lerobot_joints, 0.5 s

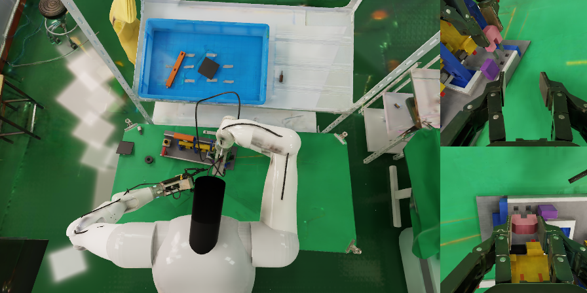R joints 117 -81 -95 77 -90 -79 -10, 363 -56 82, -3 4 -100, 21 98 3, 30. L joints -39 39 60 -74 14 39 71, 304 10 52, 37 -85 -38, -91 -26 -32, 40. Camera 40 -42 1347, 30 -1 -95, -1 -100 1
{"right_j1.pos": 117.0, "right_j2.pos": -80.9, "right_j3.pos": -95.4, "right_j4.pos": 77.3, "right_j5.pos": -90.1, "right_j6.pos": -79.1, "right_j7.pos": -10.4, "right_grip.pos": 31, "left_j1.pos": -39.3, "left_j2.pos": 39.1, "left_j3.pos": 59.8, "left_j4.pos": -74.0, "left_j5.pos": 14.0, "left_j6.pos": 38.8, "left_j7.pos": 71.5, "left_grip.pos": 42}

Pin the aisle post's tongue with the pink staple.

{"right_j1.pos": 116.2, "right_j2.pos": -80.3, "right_j3.pos": -96.0, "right_j4.pos": 79.9, "right_j5.pos": -91.7, "right_j6.pos": -78.0, "right_j7.pos": -8.1, "right_grip.pos": 0, "left_j1.pos": -39.1, "left_j2.pos": 38.9, "left_j3.pos": 59.7, "left_j4.pos": -74.2, "left_j5.pos": 14.0, "left_j6.pos": 38.7, "left_j7.pos": 71.6, "left_grip.pos": 44}
